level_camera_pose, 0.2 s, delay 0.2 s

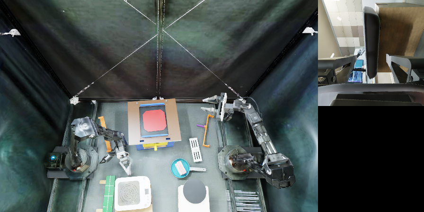R 261 931 474, -86 42 28, 31 1 95, 40. L -143 1116 143, 29 1 -96, 1 100 1, 54. Camera 1238, 2 90 45, 100 -2 0
R565733369414542528531501595040 L464779286529501404501600501054

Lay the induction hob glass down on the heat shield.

R565733368414542528531501595040 L465779284529500404501600500055
